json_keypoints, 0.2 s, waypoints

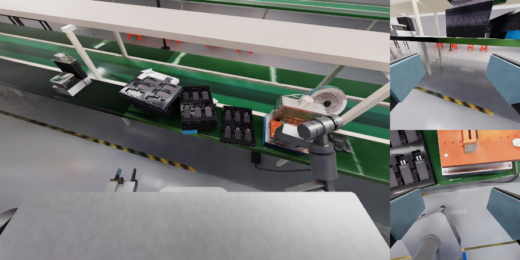R 408 -459 201, 30 -15 -94, -41 -91 1, 82. L 330 399 -23, 100 0 -2, 0 -100 1, 82. Base. Head 0 56. Camera 77 0 778, 57 -1 -82, 0 -100 1
{"right": {"points": [372.3, -441.3, 313.9, 429.4, -412.7, 200.2, 387.5, -505.7, 201.6]}, "left": {"points": [210.5, 399.2, -20.6, 330.4, 348.1, -22.6, 330.5, 450.0, -23.9]}, "base": [0.0, 0.0, 0.000], "head": [0.000, 0.975]}

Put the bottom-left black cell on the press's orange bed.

{"right": {"points": [372.3, -441.3, 313.7, 429.4, -412.7, 200.1, 387.6, -505.7, 201.4]}, "left": {"points": [210.5, 399.3, -20.5, 330.3, 348.0, -22.5, 330.5, 450.0, -23.8]}, "base": [9.8, 2.8, 0.012]}
